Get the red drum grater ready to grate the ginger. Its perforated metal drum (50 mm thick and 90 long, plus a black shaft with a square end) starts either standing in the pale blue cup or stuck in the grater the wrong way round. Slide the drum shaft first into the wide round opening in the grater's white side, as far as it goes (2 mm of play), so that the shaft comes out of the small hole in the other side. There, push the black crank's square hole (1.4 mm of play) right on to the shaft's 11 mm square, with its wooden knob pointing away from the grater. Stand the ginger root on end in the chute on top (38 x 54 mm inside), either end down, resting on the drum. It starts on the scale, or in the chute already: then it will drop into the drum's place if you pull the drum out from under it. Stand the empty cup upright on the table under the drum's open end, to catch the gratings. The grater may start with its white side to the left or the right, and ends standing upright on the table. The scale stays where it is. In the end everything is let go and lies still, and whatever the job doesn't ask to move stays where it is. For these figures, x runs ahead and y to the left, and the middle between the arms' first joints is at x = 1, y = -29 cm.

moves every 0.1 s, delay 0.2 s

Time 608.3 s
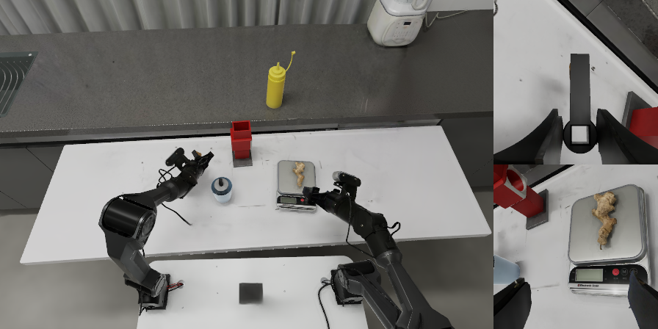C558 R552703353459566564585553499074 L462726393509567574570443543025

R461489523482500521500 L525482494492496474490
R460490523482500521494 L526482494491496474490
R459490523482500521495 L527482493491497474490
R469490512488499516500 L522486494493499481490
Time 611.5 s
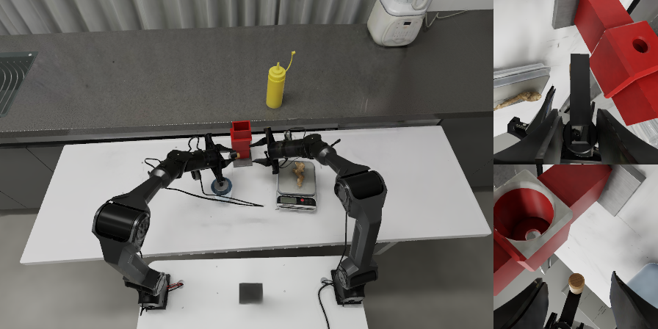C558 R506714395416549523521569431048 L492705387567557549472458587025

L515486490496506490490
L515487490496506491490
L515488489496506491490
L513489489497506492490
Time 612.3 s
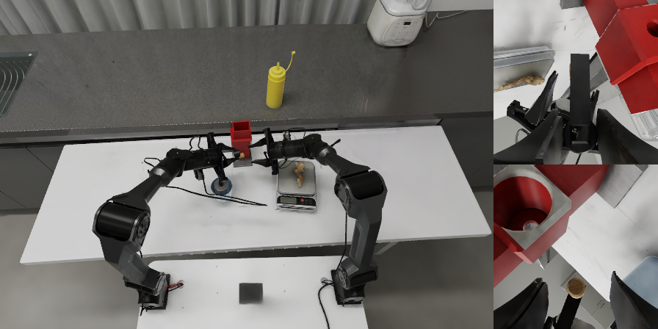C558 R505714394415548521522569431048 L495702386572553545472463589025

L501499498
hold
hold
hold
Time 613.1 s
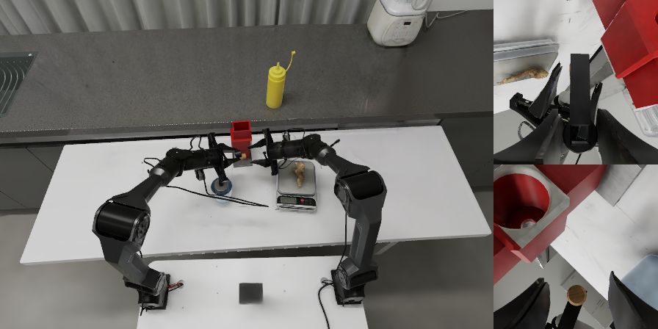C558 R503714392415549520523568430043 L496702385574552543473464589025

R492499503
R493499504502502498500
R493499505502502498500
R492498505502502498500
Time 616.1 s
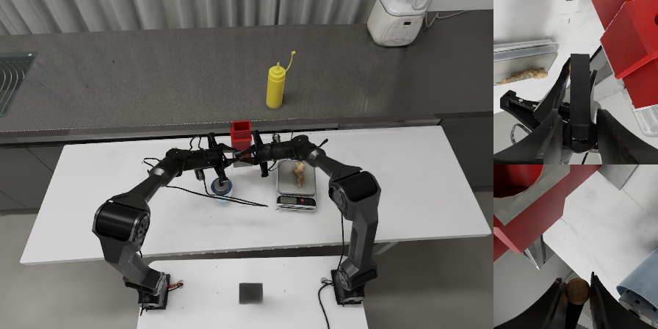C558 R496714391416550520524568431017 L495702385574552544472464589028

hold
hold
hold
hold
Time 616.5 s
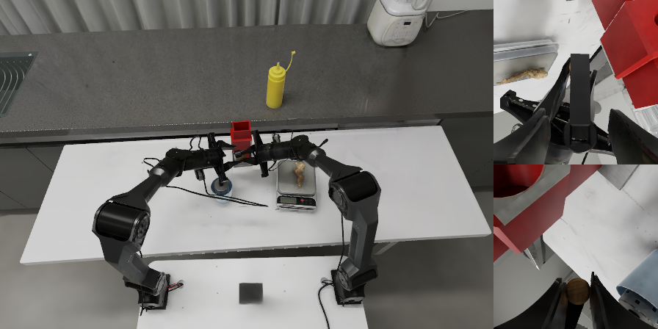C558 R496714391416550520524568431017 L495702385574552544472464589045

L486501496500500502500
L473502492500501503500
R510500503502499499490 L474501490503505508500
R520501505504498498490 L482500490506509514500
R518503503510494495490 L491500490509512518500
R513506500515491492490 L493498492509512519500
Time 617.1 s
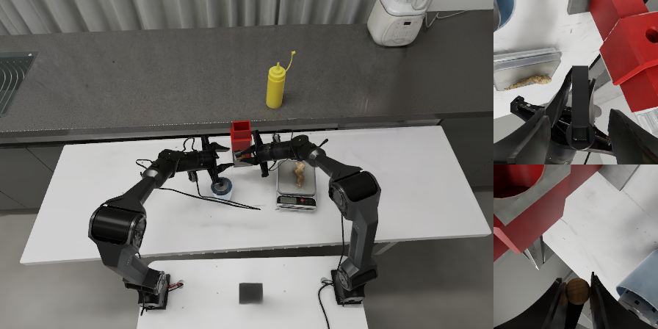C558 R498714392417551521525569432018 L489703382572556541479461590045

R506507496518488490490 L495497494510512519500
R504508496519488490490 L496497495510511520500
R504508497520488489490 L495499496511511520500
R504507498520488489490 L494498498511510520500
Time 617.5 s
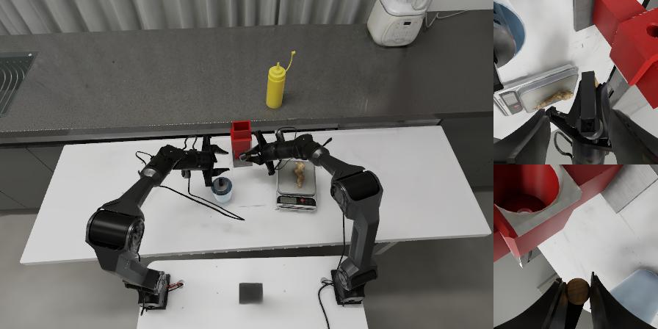C558 R501716393419554521538577449018 L487703378565567535502452588045

R503507497520488489490 L494498500512510521500
R503506497520488489490 L494498501513510521500
R503507497520488488490 L494498503514509521500
R503506497519487488490 L493497504514509520500
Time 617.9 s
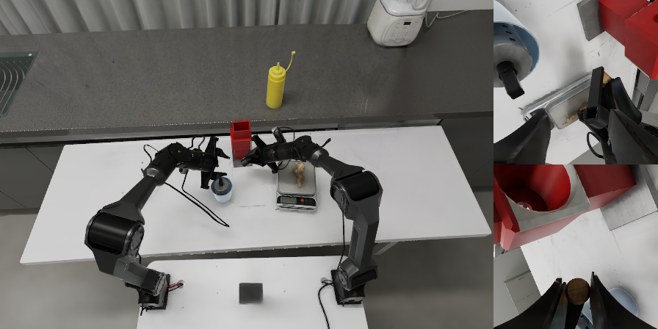C558 R502719393422558522551581469018 L487704375556577532523449583045

R503506497519487488490 L494496506515509520500
R504506497519487488490 L494496507516510520500
R504507497519487488490 L494496508517510520500
R504507498519487487490 L494495509518510520500
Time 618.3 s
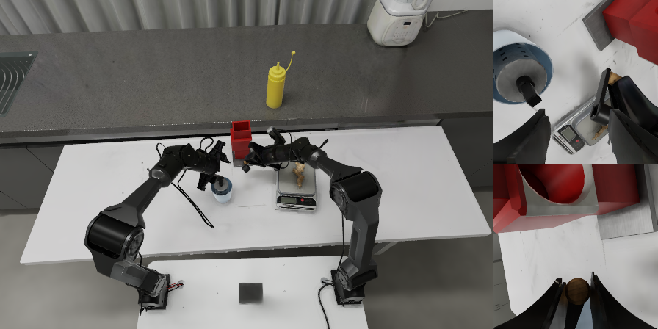C558 R502722392426563524564577498018 L485706372540586532548451573045

R504507498519486487490 L495494510518511519500
R504506498519486487490 L496493510519511519500
R505506498519486487490 L496493510519512519500
R505506499519486487490 L496494510519513519500
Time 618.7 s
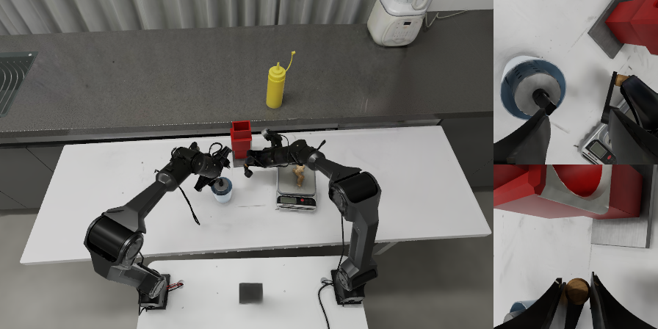C558 R503725392430567525571566523018 L484707370526589536567456560045

R505507499519486487490 L496496510519513519500
R505507499518486487490 L496497510519514519500
R505507499518486487490 L497497510519515519500
R505507499518486486490 L498496510519516519500
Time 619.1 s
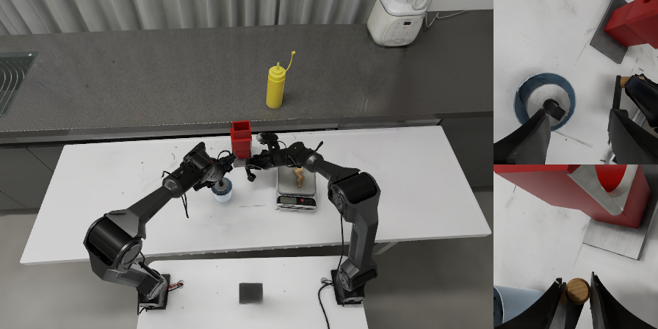C558 R504727391434570527572551547018 L482708368513589544581465546045

R506507500518485486490 L500495510519517519500
R506506500518485486490 L501495510519517519500
R506506500518485486490 L501495510520518519500
R506507500518485486490 L501495510520519519500
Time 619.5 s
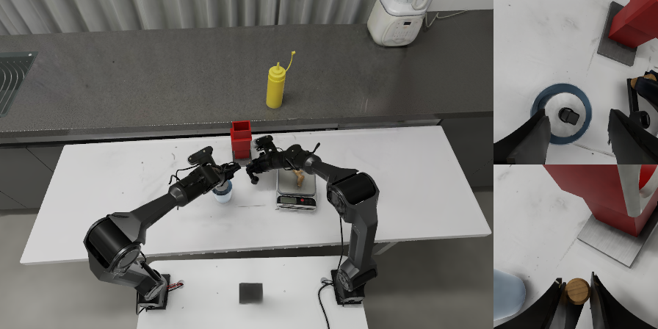C558 R504729390437573528568534565018 L480710367504586551592477532045

R506508500517486487490 L502495510519519518500
R506508501516487487490 L505494510519520518500
R505511501512491490490 L507493510515516513500
R505512502509494493490 L507492510511512508500
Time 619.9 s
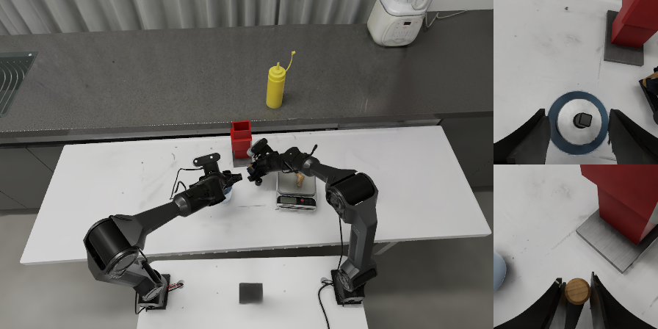C558 R505732390441575530558513580018 L478711367496579562598492517045

R505513502506497495490 L507492510509509504500
R504513502503499497490 L507492510508508503500
R504514501 L507492510507508503500
R503514500 L507492510507508503500
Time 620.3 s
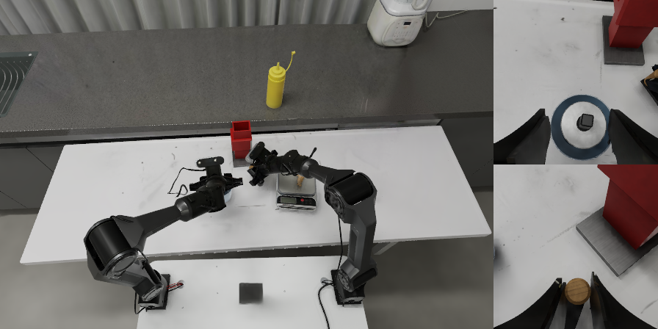C558 R505734390443575532551502586018 L478711367495575566599498510045

R504514500 L506493509506506503500
R504513500 L503495507505505503500
R504510499 L501496505503503502500
R504507499 L500499503
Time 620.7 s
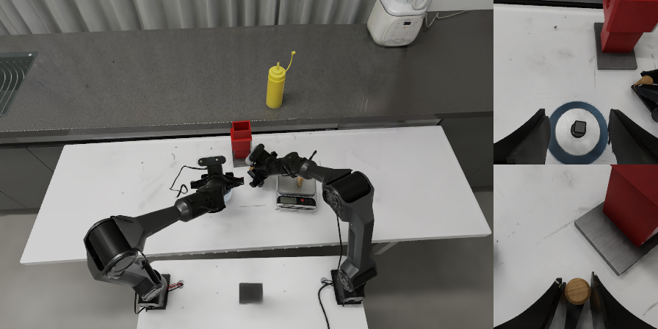C558 R505738390443575533551501586018 L480710369498572569600499505045

R503505499
R503505498
R503505498
R503505498
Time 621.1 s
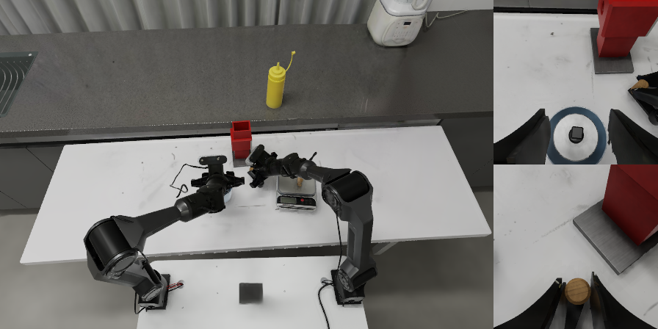C558 R505738391443575533551501586018 L480709369498571570600499503045

R502504498
R501503499
R501502499
hold
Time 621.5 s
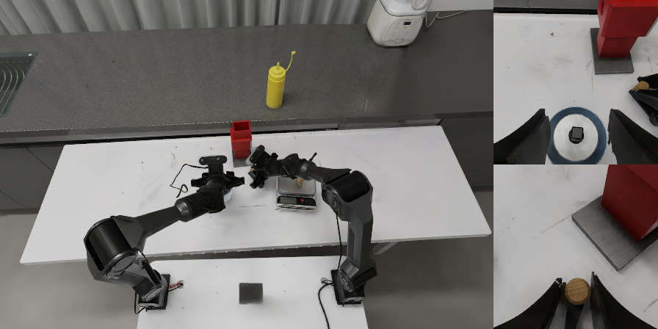C558 R506739390444576533552500586018 L480709370498571570600499503045

hold
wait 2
R500501500 L500509500501502501500
R500502500 L500519500501504501500
R500502500500500499527 L500522500501505501493
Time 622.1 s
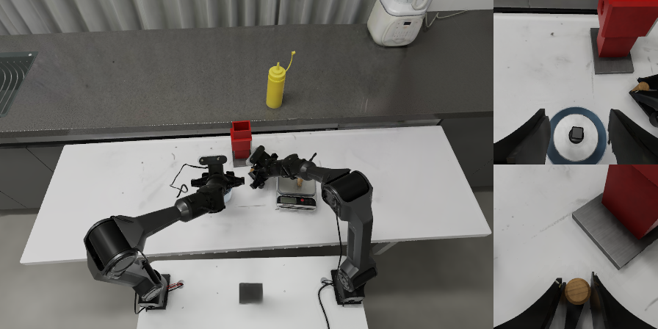C558 R506739390444576533552500586018 L480710369498571570600500502045

R500501500500500500527 L501519501501505500493
R500491500500500500521 L500510502501502500488
R500483500 L499504502501500500491
R500478501 L498500502501499500495
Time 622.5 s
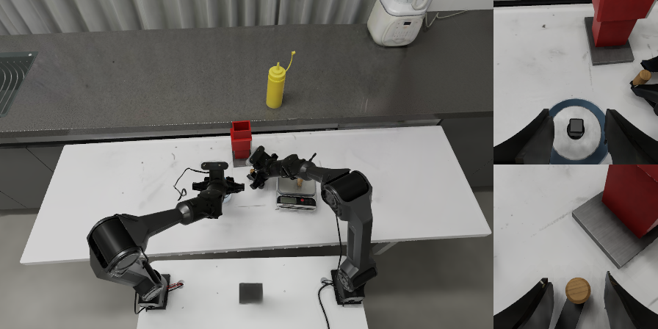C558 R506740390445576533552500586043 L481717369503571571600501495035

R498478502 L497500501
R497479502 L497500501500499500491
R498480502 L497499501500499500491
R498480503 L498499501
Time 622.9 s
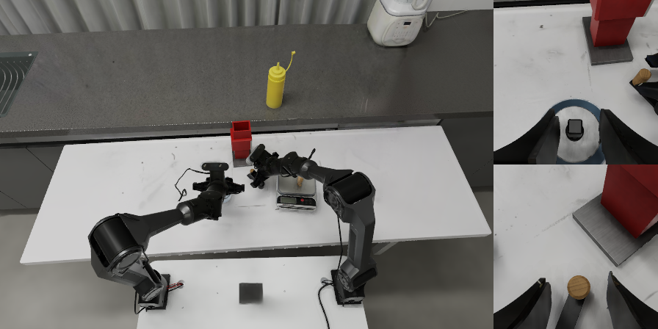C558 R507737389446577532552501585043 L481717369503570571600501495028

R498480504
R499481504
R499482504
R499482504503501501500
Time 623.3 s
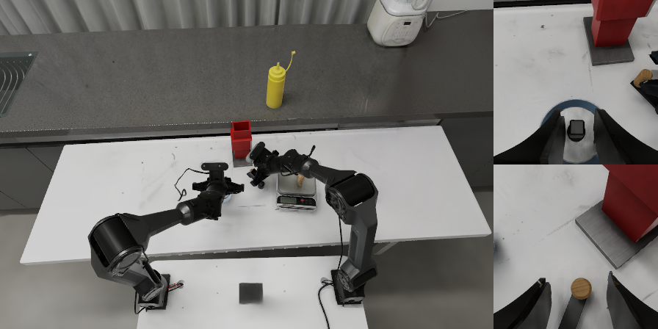C558 R506733389445578531552502586043 L481717369503570571600501495022

R499484505503501501500
R499487505503501501500 L499499500500499499478
R499489505 L499499500500499499478
R498490505503500501500 L500499500500499500489
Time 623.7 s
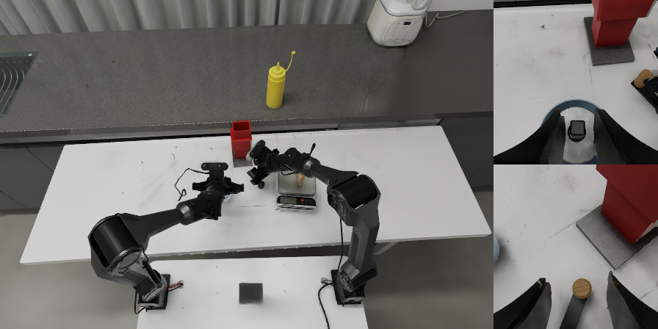C558 R506731389445578531552502585043 L481717369503570571600501495016

R498490505503500501500 L500499500500500500489
R498490505503500501500 L500499500500500500489
R499492504
R500495503
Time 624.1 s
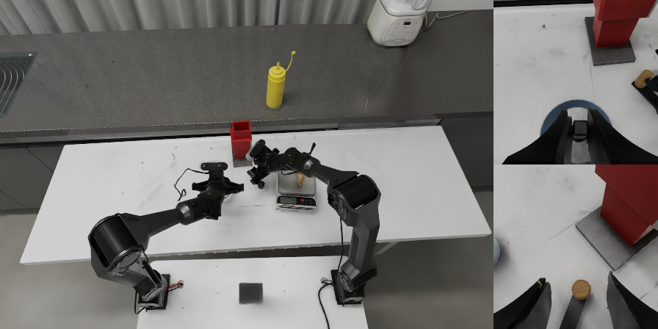C558 R506730389445577532552501585043 L480717369502570571600501496011

R500497502
hold
hold
hold
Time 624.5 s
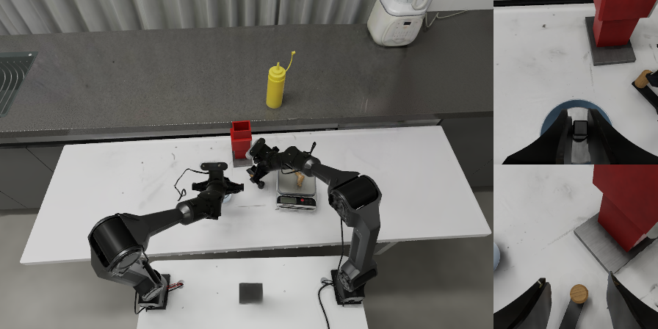C558 R506729390445576533552500586043 L480717369502570571600501496011

hold
R503497499495506504500 L500492500
R505494498490512507500 L500484500
R507491497486516510508 L500472500
R509492498485518511508 L501462501
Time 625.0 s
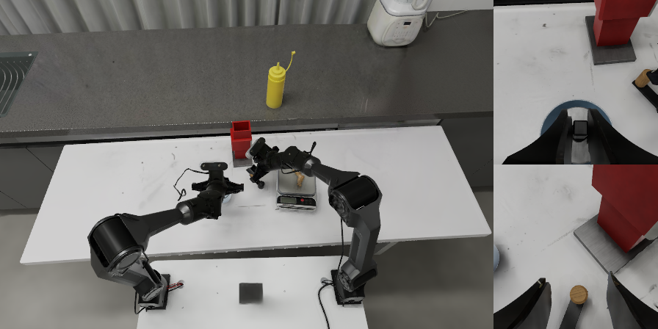C558 R506727390444576533555504583043 L480716369502571570600501496011

R510494498486517510508 L501456501
R509496498488515508505 L501453500
R508498498488514508500 L501453500
R506500498491510506500 L502466501
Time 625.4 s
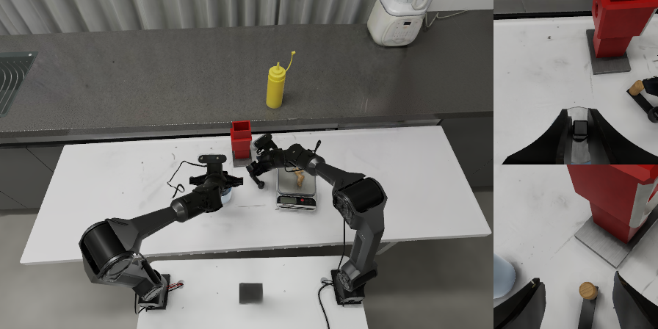C558 R507724389442575532566520572054 L480705369501571571600501498011

R508499497490512507500 L505477502498499494490
R509497497487515509500 L508485504495497488490
R510495497484518512508 L510490505492494483490
R510494497483519513508 L511494505491493481490
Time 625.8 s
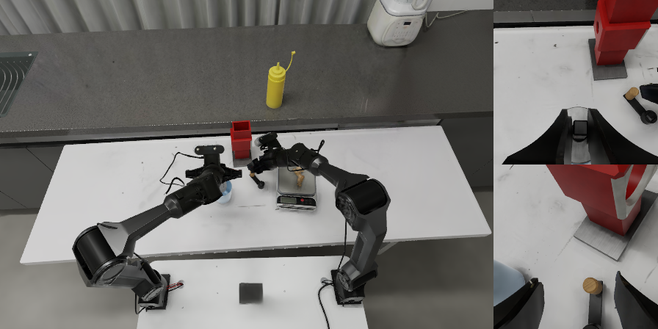C558 R509722389441574532572531562055 L479696368500573568600500500011

R509494497483519513508 L512497505491493480490
R509494497483519513500 L512499506491493479490
R509494497483519513506 L513498507491493478490
R509494497483518513500 L514497508492492477490
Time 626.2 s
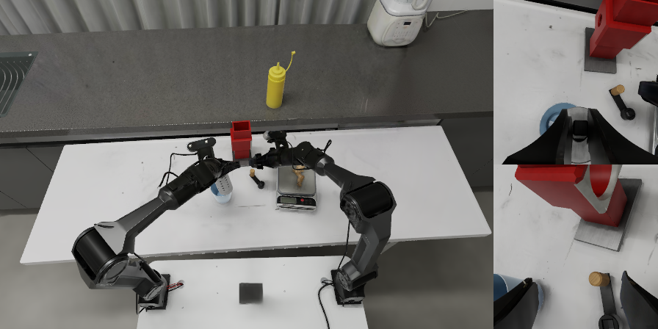C558 R511718389438571533578549540065 L479695368507581559598482513011

R509495496482518513506 L516495509493492477490
R509495496482518513500 L516494509493491476490
R509495496482518513506 L516492511494491475490
R509494497482518513500 L516492512495490474490
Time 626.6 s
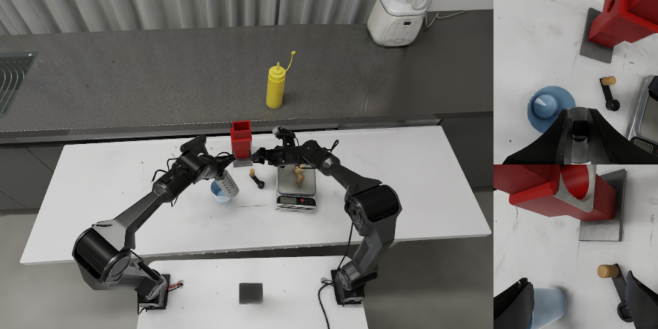C558 R514714388436569534576563516073 L480696367516586548590467528011

R508495497482518513505 L516492513495489474490
R508495497482518514500 L516492514495488474490
R508495497482518514500 L515494515494488474490
R508495497482518514500 L514495515494487474490
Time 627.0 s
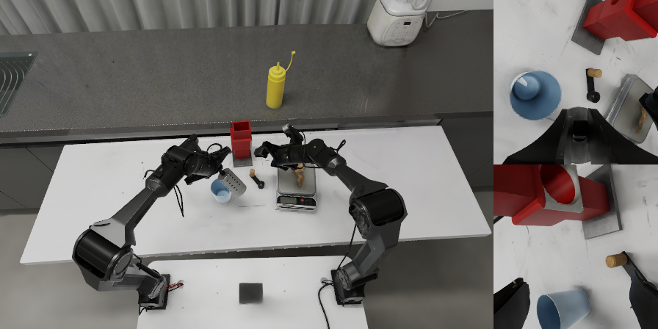C558 R516710388434567535568573490079 L481696368529586541577453543011

R508495497482518514500 L514495517494487474490
R508495497481517514500 L514495518494486474490
R508495497481517515500 L514495520493485474490
R507495497481517515500 L514495522493484474490
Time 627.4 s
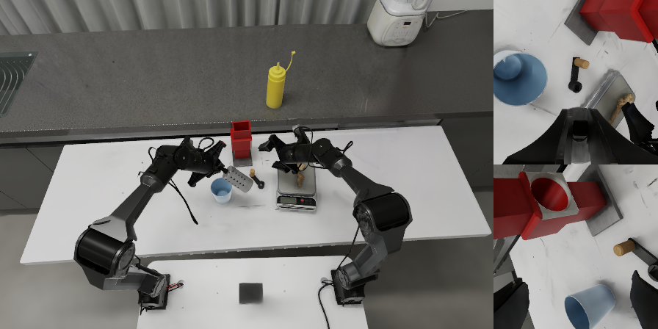C558 R519707387432564537553577465080 L483697369543583536560444557011

R507495497481517515500 L514496524492483474490
R507495497481517515500 L514496525492483474490
R507496497482516515500 L514497527492483475490
R506497498483515514500 L514497527492483477490
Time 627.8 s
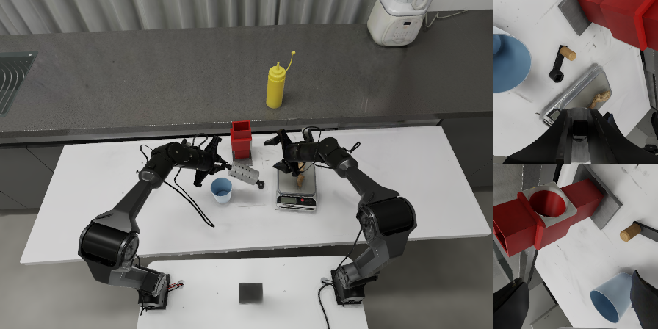C558 R521703387431561539534575443080 L486698373556576534540440569011

R505499498486511511500 L511496524494485481490
R503501498488509509500 L509495521495487483490
R502502498490507508500 L508494519496489485490
R502503499491506507500 L508494518496489486490
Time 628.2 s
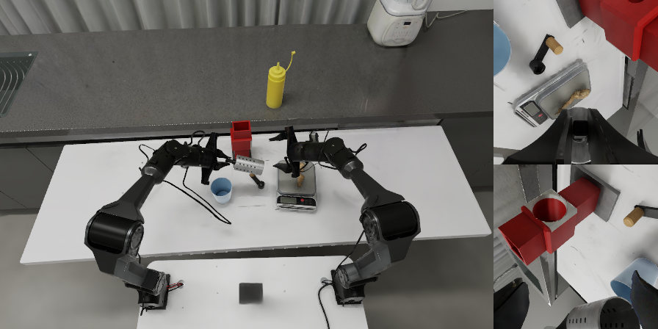C558 R524700386430558541516569429080 L489700378564569534522441578011

R502503499491506507500 L508493517496489487490
R502503499491506507500 L507492517497489487490
R502503499491506507500 L507492517497489487490
R501505499493505505500 L505491515498491489490
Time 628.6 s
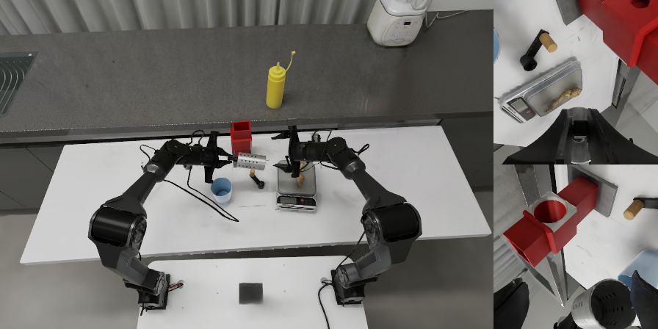C558 R524698386429557541508564424080 L491701381567565534512444582011

R500506499495503504500 L504491512498492491490
R500506500496502503500 L503490510499493492490
R500507501496501503500 L503488509500493492490
R500507501496501503500 L503488509500493492490
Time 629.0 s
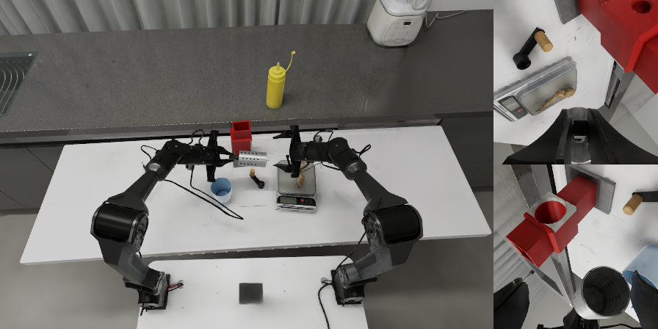C558 R525698386429557542504562422080 L491702382569564535509445583011

R500507500497501502500 L503488509500493493490
R499507500 L502490507500494494490
R500506500 L502492504499496495490
R500503501 L502494502499498496490
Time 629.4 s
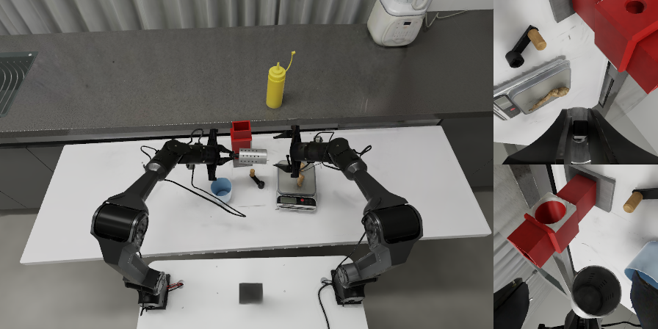C558 R525698386428556541501560420080 L491701384569561538503444583011

L501496500
L501498500
hold
hold
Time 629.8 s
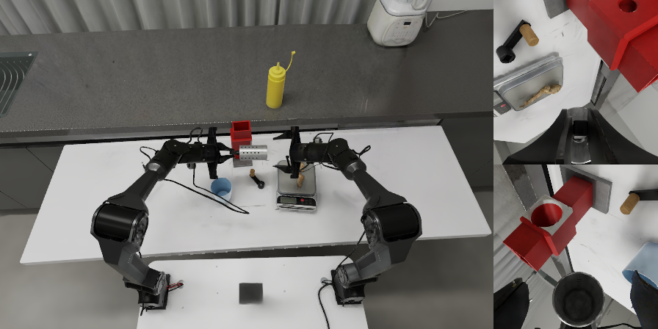C558 R525699386428557541501560420080 L492699385570559539500445583011

R493499500
R488499501
R485499501
R486498502500501499500
R488497503500502499494
R490497503501502499494
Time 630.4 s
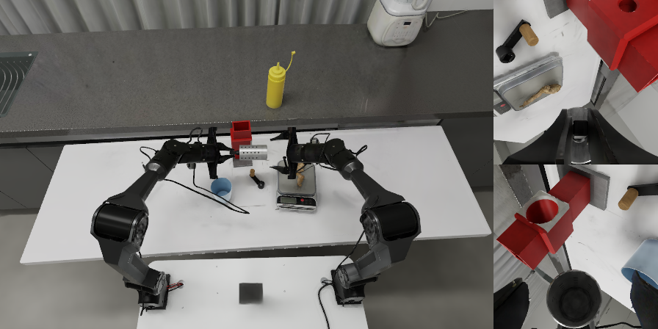C558 R522700385428557540501559419080 L492699385570559539500445583011

R490498503
R490498503
R490497503
R494497503
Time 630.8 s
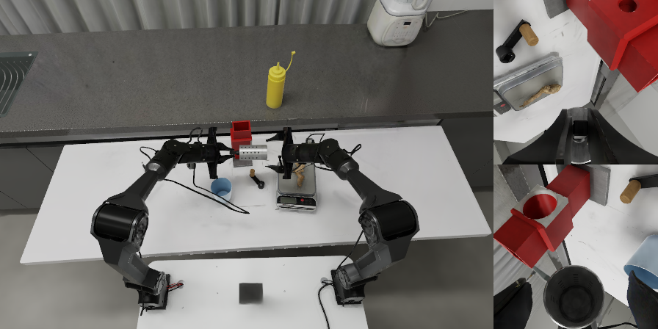C558 R518700385428557540500558418075 L492699385570559539500445583011

R497497503502501498491
R499497503502501498491
R499497503502501498495
R499496503
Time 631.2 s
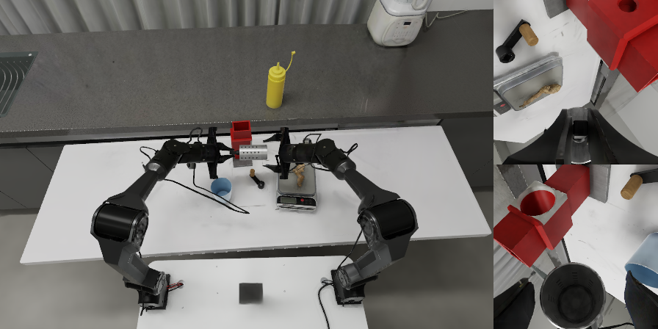C558 R517700385429557540500557418069 L492699385570559540500445583011

R499496504
R500497503
R500498502501500500491
R500499501501500500491
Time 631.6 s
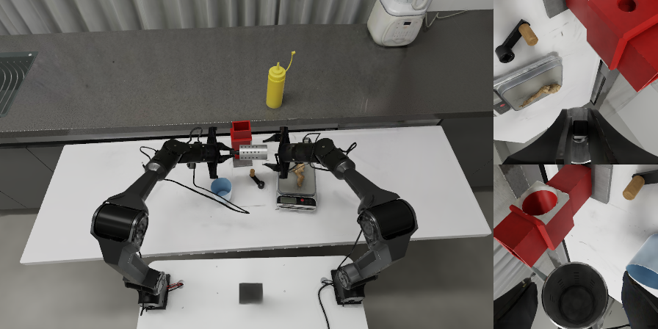C558 R516700386429558541501558419066 L492699385570559540500445583011

hold
hold
hold
hold
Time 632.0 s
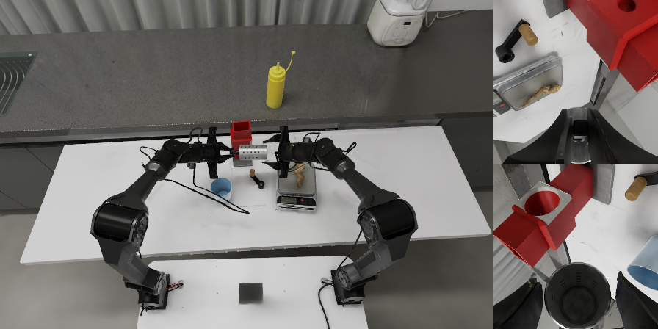C558 R516699386430558541501559419058 L492699385570559540500445583011

R500500500500500500460
R500500500500500500460
R500500500500500500460
R500500500500500500460
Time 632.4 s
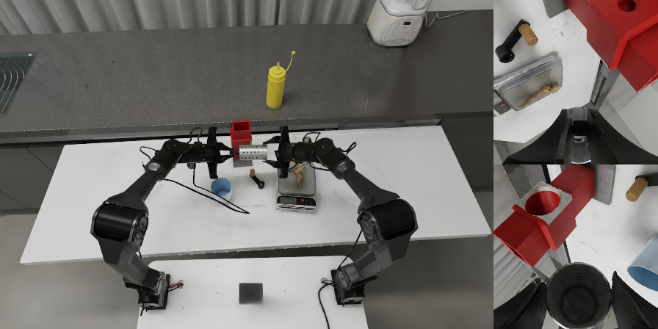C558 R516699386430558541501559419050 L492699385570559540500445583011

R500500500500500500460
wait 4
L500500500500500500531
L500500500500500500531
L500500500500500500523
